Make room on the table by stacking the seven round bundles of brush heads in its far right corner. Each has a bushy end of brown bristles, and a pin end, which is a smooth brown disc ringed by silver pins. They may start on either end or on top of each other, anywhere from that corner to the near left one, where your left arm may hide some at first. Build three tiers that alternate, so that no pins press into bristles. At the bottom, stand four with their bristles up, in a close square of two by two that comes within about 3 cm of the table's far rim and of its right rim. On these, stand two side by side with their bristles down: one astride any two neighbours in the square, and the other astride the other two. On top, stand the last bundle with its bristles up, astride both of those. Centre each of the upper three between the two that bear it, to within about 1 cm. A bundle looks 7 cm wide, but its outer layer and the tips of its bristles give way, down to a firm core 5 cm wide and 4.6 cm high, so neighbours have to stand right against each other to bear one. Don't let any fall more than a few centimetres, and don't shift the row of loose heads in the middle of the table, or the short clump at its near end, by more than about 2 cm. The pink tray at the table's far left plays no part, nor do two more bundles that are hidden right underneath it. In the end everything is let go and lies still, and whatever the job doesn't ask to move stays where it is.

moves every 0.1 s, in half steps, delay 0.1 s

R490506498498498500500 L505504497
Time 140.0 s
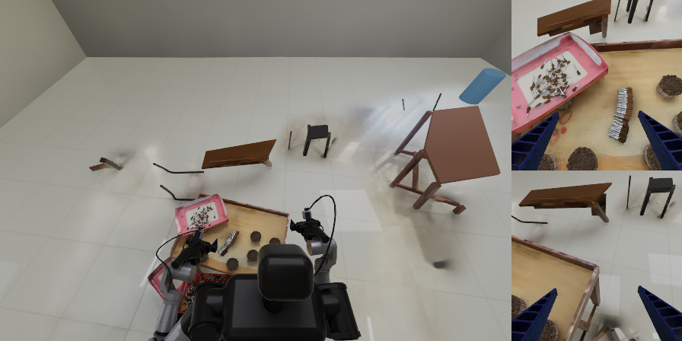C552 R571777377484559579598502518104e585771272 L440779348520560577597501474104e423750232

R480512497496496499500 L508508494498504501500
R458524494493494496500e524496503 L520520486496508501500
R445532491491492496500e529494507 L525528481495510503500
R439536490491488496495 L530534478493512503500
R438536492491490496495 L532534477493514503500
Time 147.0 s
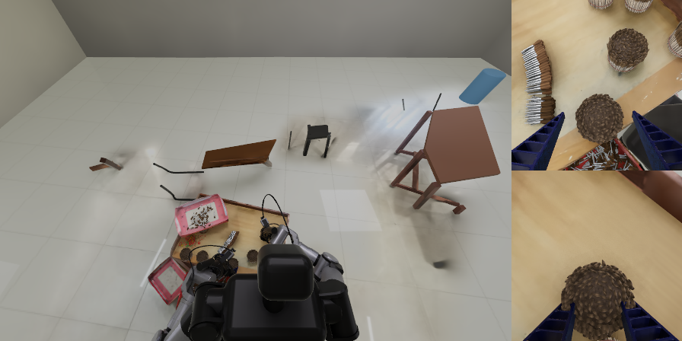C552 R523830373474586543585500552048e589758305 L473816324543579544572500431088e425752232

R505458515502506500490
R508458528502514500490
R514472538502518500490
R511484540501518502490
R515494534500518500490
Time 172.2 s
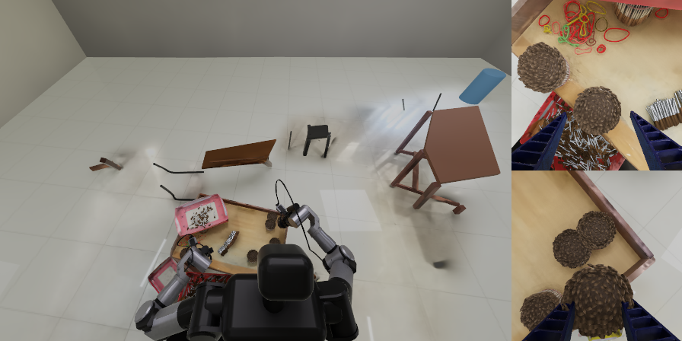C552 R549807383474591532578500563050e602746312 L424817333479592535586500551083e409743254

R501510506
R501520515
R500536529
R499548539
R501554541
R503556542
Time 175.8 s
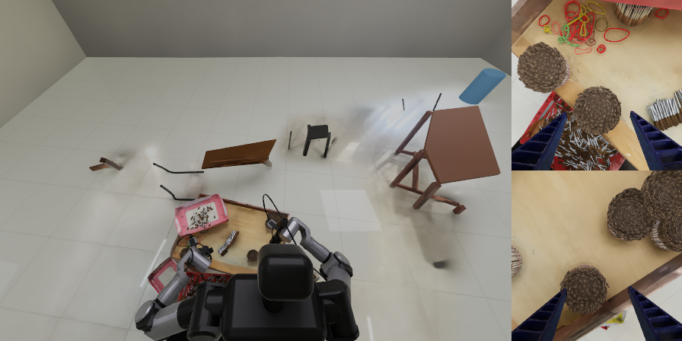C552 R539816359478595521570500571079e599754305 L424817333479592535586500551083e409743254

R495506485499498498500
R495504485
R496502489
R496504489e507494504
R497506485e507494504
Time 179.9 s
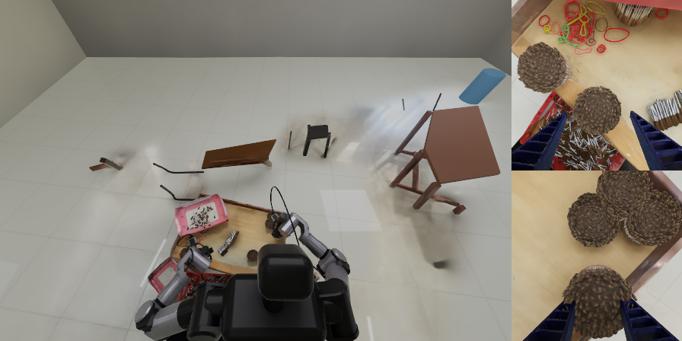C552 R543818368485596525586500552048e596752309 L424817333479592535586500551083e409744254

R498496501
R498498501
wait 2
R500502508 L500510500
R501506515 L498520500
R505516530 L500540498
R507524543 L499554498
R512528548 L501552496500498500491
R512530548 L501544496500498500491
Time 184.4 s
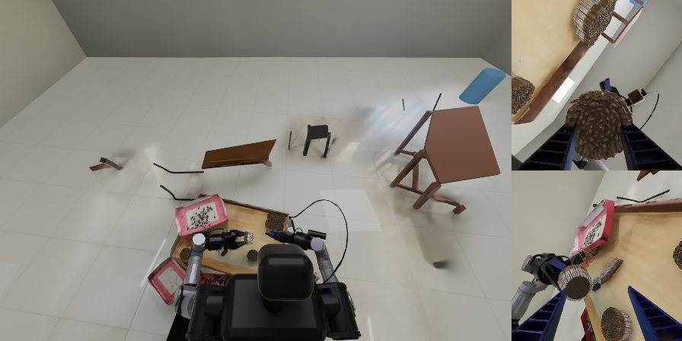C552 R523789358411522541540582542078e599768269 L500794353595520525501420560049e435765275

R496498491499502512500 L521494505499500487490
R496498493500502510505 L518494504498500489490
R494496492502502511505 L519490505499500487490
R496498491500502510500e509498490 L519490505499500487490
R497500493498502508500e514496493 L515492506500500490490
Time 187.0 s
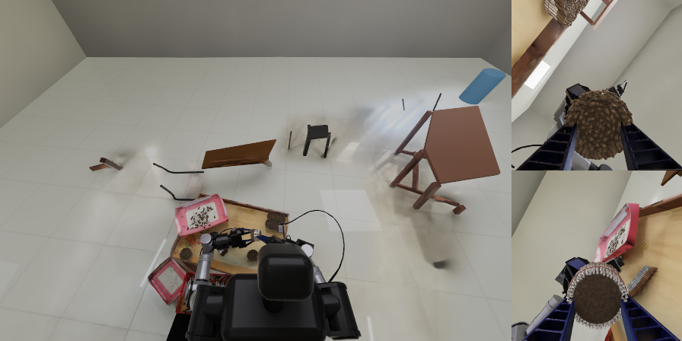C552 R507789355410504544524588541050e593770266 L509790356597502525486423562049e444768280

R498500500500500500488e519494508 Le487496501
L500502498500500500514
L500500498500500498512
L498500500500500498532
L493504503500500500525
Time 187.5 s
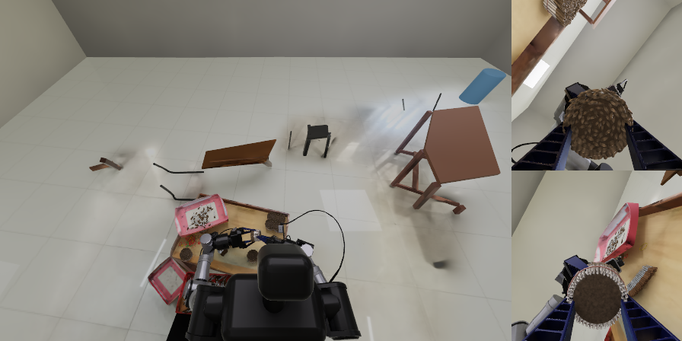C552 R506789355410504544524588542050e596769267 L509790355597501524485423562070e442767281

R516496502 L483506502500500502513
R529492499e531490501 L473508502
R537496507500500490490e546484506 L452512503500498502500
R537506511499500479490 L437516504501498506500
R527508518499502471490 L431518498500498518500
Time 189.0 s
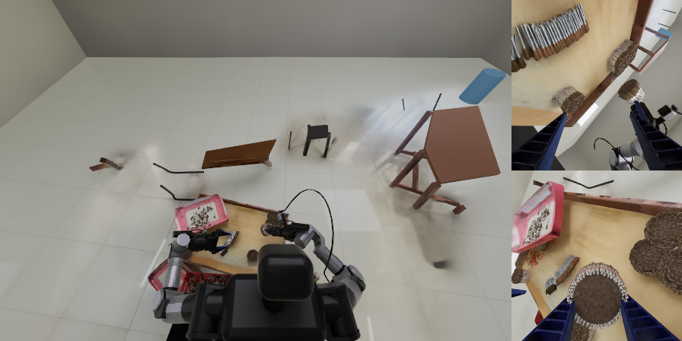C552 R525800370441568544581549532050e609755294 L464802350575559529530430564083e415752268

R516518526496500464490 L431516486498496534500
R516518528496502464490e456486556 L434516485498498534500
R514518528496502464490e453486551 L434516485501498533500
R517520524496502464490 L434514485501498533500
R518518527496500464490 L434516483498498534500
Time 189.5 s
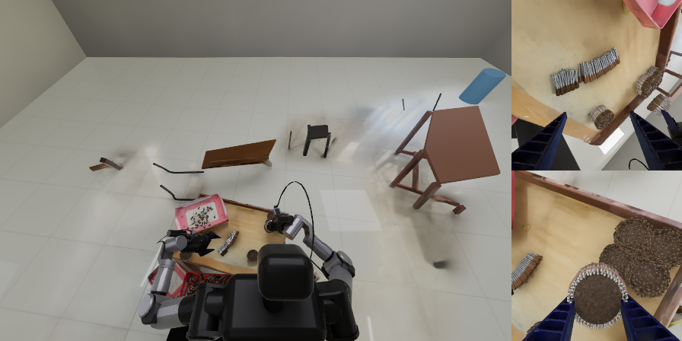C552 R530806377468585542593520529050e599751308 L445807346552580530549443566083e408743262

R518520527494502464490 L436514485498498534500
R518518529496502464490 L436514485499498533500
R510510517498500481490 L436516485499498533500
R503504505 L434516485499498533500
L437516481499500533500
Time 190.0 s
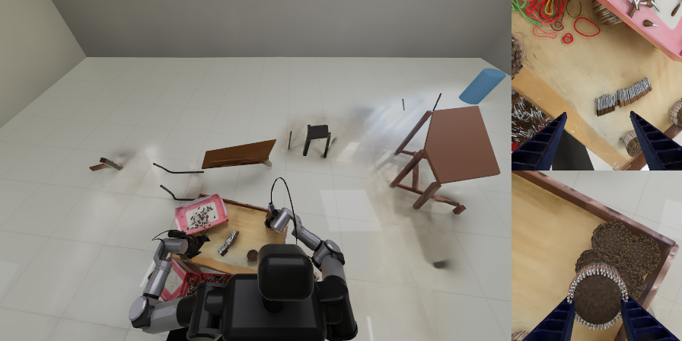C552 R534809382488591539596500528050e590746317 L427810343522592531562462569083e404736259

L437518481497498532500
L439518482497498532500
L437518481496500534500
L443518481497500530500
L455516483497500524500
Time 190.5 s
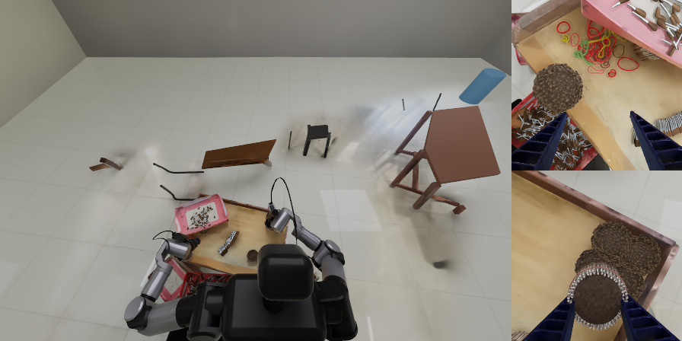C552 R533809382488591539596500528050e590746317 L409814340492595530569483571083e403733257

L465514484495500519500
L482508490498500510500
L485506492498500508500
L479508493499500512500
L483510492498500510500
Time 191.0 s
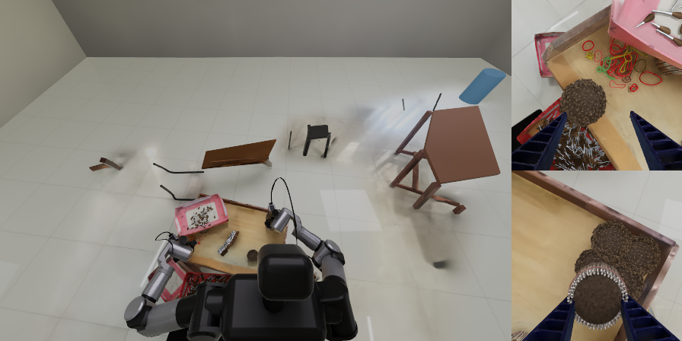C552 R534809382488591539596500528050e590746317 L401815338479593530569493572083e403733257

L488510491497500505500
L489508493499500506500
L490506491499500506500
L494508490
L494508492497500503500
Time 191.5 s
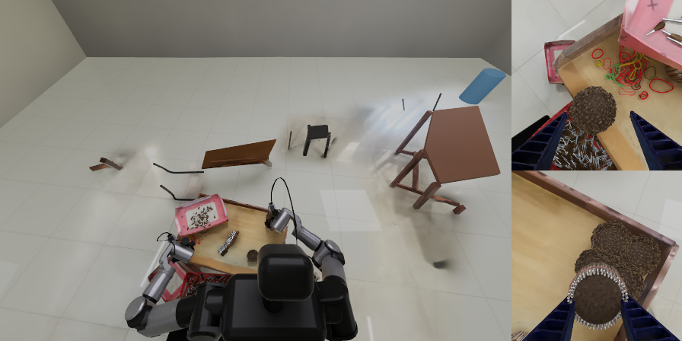C552 R534809382488591539596500528050e590746317 L398816337474592529569497572083e403734257

L491508494497500505500
L493506494
L497506493
L499504494
L501504496
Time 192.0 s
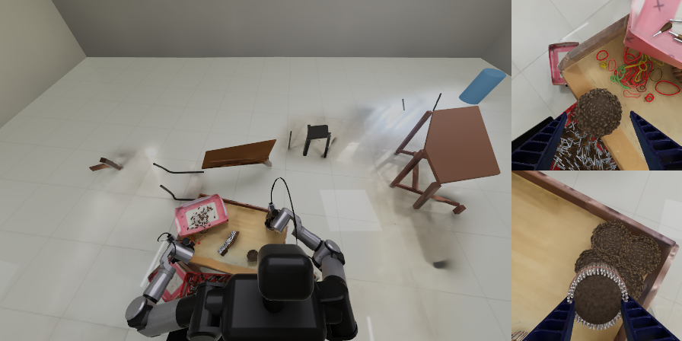C552 R534809382488591539596500528050e590746317 L397817337471591528569499572083e403734257

L500504498
hold
L501504496
L501502496
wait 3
R504502509 L500510500
R509504516 L500520500
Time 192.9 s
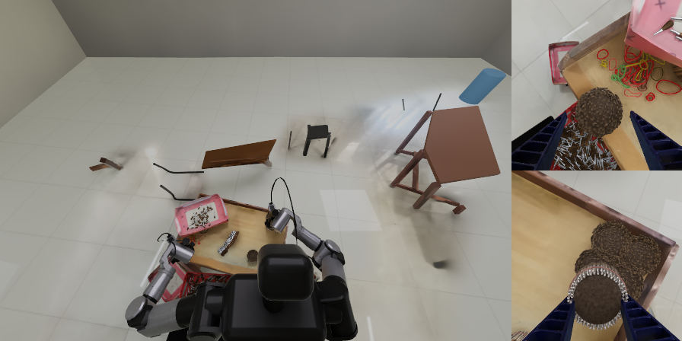C552 R534810382488591539596500528050e589746317 L397818336471592528569500572083e404735257

R517506535 L502538500
R521508550 L504552501
R524510555 L504550499500500502491
R522510554 L502542500500500502491
R521514550 L501524502500500500468
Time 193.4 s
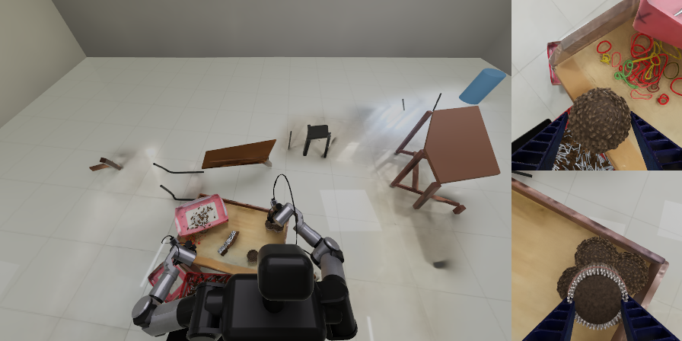C552 R539813394488591539596500529050e587743320 L397829336471591528570500572075e406740258

R519520543 L500508500500500500473
R509522523 L500500502502500500474
R503520507 L500500502500500500486
R498512501500500500508 L502500500500498500489
R498504500 L502502500500498500489
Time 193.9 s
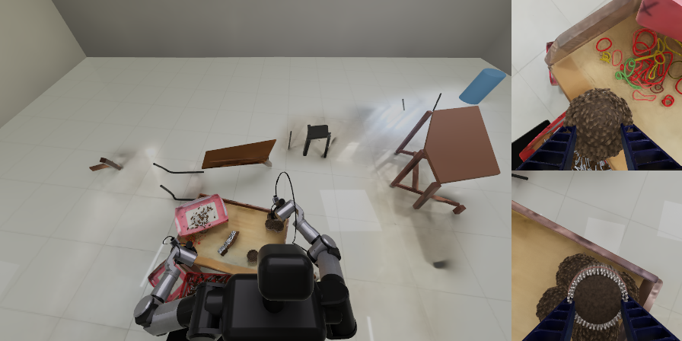C552 R542818400488591539596500528050e584742321 L397830336470591528569500572049e407741258

R498502500500500500514 L502480500500500498489
R496500499500500500512 L504458501
R499488498500500500509 L519448508503500488490
R499478496 L541456509503500476490
R502454492500500500510 L549464511504502472490
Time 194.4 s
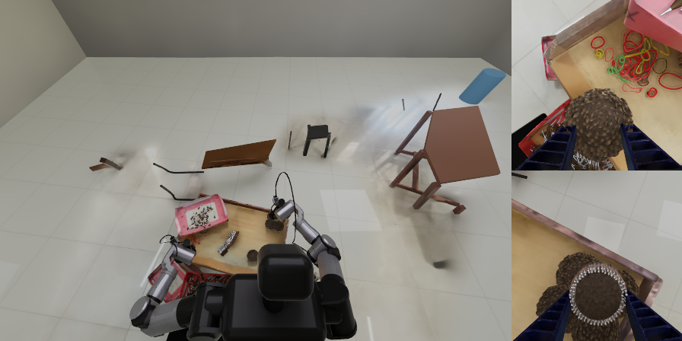C552 R542816399489591539596500528063e585741321 L403822337480594528569493572049e405737257

R501434488500500500509 L555472513505502468490
R497452495 L531484509503500480490
R492454492503498505507 L529484509502498482490
R494442480500500508507 L551478510503500470490
R489440477501498513507 L558474514504500466490
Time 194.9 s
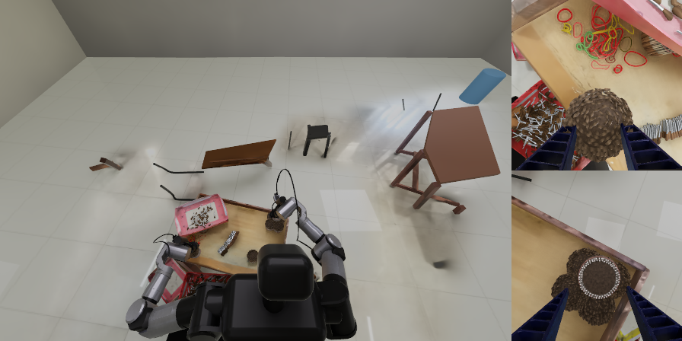C552 R542802395486591539596502528078e591740321 L416817339506595531566473571049e404736255

R482448473502498517500 L555476511504498466490
R475458467501498523500 L557476511504500464490
R469464464502496527500 L557476511504500466490
R467470464501496529500e525534465 L557476513504498466490
R464472461501496531500e522538460 L558474514504498464490
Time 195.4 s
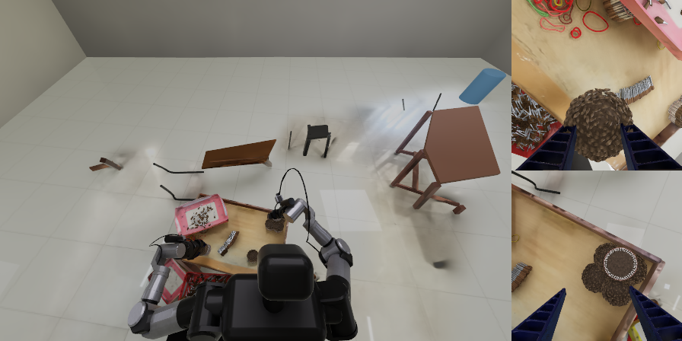C552 R535791387467586539592522531081e599743316 L433811341537587533553451569049e406739255

R460472458501496533500 L559476512504500466490
R466472461503496531500 L559476512504500466490
R468474462503496531500 L559476512504500464490
R466476459501496531500 L559476512504500464490
R466480461501496531500 L559474512502500466490
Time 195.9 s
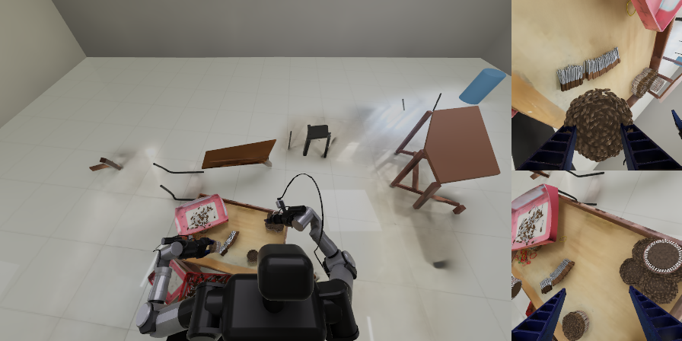C552 R525784376441571538581547536081e604751305 L450805343564568536533434567049e411746256

R464482461501496531500 L561474512502500466490
R464486459501496531500 L561476510502500464490
R464488459501496533500 L562478508502500464490
R466494459501498533500 L561478510502500466490
R466498459501498531500 L564476509502502464490
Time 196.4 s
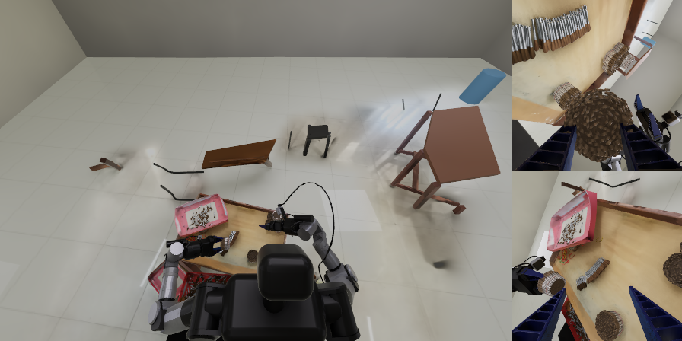C552 R515781366421550536562568540081e605759292 L466798346582543538510425565049e418755259

R466502459501496531500 L564476509504502464490
R466504459501496533500 L561478510502502464490
R483508477498500518500 L536486504501502480490
R486510482497500514500 L532488505502500484490
R479506477499498520500 L537482507503500478490
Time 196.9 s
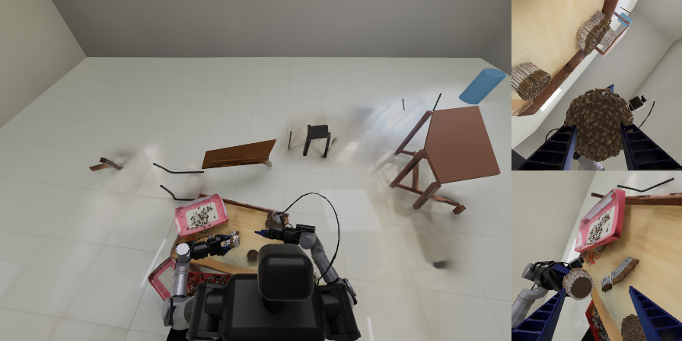C552 R508781358411530534543579543081e602766279 L479793348591519538491423563049e427762263

R479514475497498520500e472518463 L540484505501502478490
R489508485498500510500e482510479 L522492503499500487490
R494504490498500508500 L518492502500500490490
R491502488502498511500 L520492503501500488490
R490508489500500510500 L520492503501502488490
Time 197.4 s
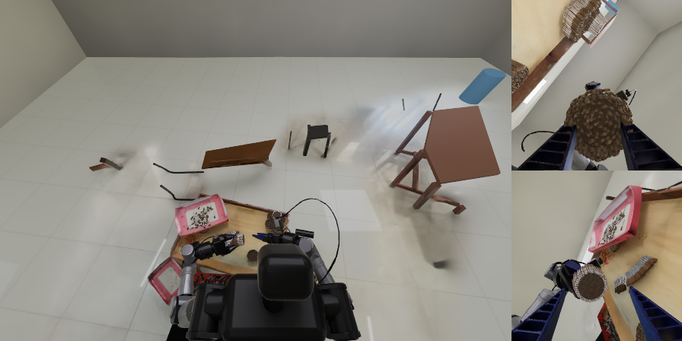C552 R504782353407519532532584544081e598768274 L485790349592506538480424562049e432765265

R492506492498500508500 L516492502500502490490
R494504492499500506500 L514492501502502492490
R496502493499500506500 L513494499501502494490
R496502493e509498498 L512496501499500494490
R496504493499500504500e510496500 L510496500
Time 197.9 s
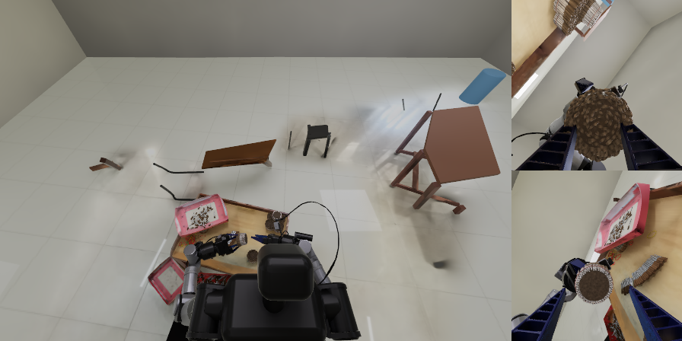C552 R502783351406514532527586543081e596769272 L489789349593500537475425562049e435766267

R494504492501498504500 L510494500501502494490
R495502495 L510494502
R499502498 L506496501
hold
hold
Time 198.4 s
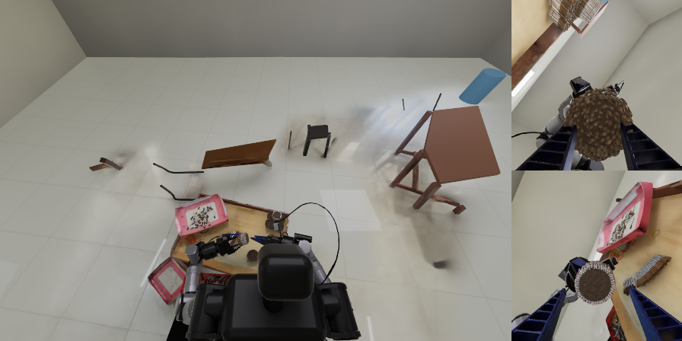C552 R501784350406512531525586543081e595769272 L490788349593497537473426562049e436767267

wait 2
R488502497
R478504497500500502500
R458510496
R443514499
R445510498500500502492
R457510498500500502492e494498519
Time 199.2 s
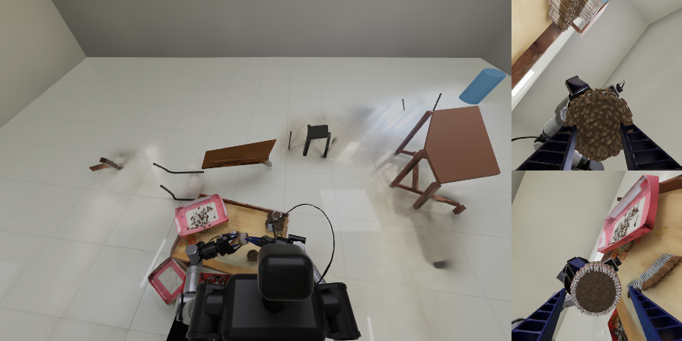C552 R491786349406511532524587543078e591770273 L490788349593497537473426562049e436767268

R478508499500500500469e512494519
R492504498502498499473
R498500500502500499476
R500500500500500498487
R500500500500500500488e516494512
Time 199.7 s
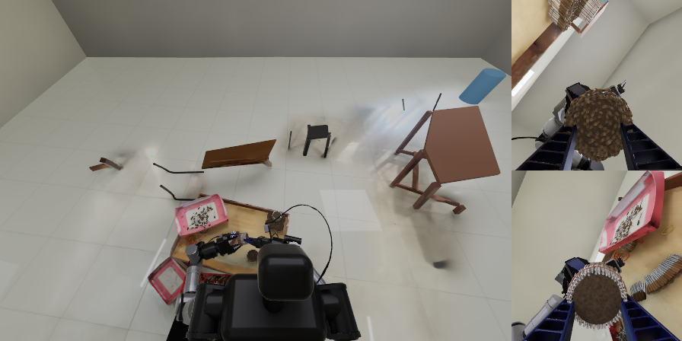C552 R488787349406511532524587543050e591770275 L490788349593497537473426562049e436767268

R500500500500500500488e517494514
L500502500500500500514
L500502500500500500512
L498502501500498500532
L494504501498498500525
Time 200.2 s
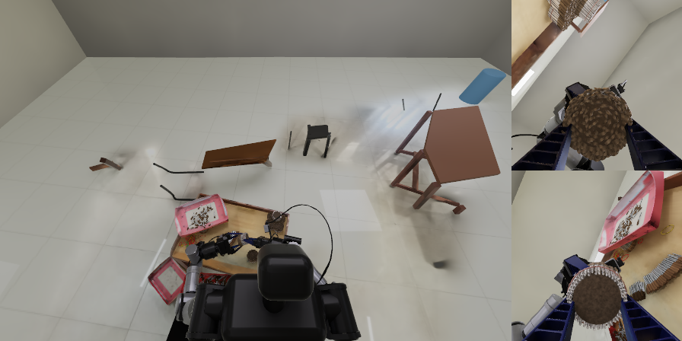C552 R488787349406511532524587543050e594769276 L490788349593497537473426561070e435767268

R514496503 L482506498498500500513
R526490502e530490505 L471510500
R539494507500502492490e545484510 L454510502
R543502510500502482490 L443508499
R538508515502502474490 L463504502
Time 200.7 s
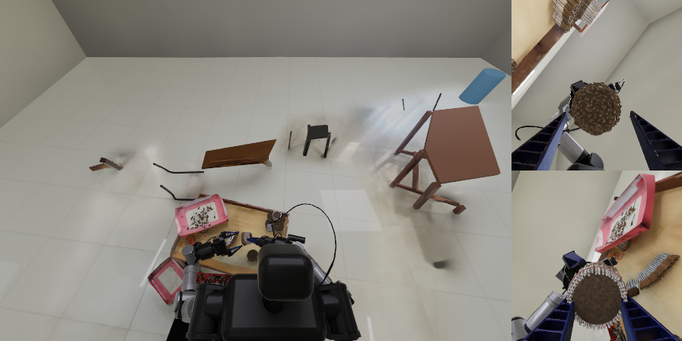C552 R496787351407518533531586542050e600766278 L482790348593497536473426562083e434765270

R533516516501502467490 L487502503
R531516515501504467490
R531516515501504467490
R531518515500502465490
R531516517500502465490
